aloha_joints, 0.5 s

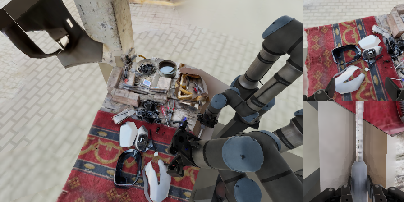R joints -29 -93 -154 -23 90 -29, 251 -94 21, 0 1 -100, 100 0 0, 30. L joints -45 -52 -110 -85 70 40, 373 333 483, 49 1 -87, 2 -100 0, 88. Camera 361 503 1122, 24 -46 -85, -89 -45 0
[-0.779, -0.912, -1.920, -1.492, 1.222, 0.706, 1.00, -0.507, -1.621, -2.683, -0.397, 1.579, -0.509, 0.34]

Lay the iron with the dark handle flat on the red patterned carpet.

[-0.779, -0.912, -1.920, -1.492, 1.222, 0.706, 1.00, -0.506, -1.607, -2.679, -0.420, 1.579, -0.508, 0.64]
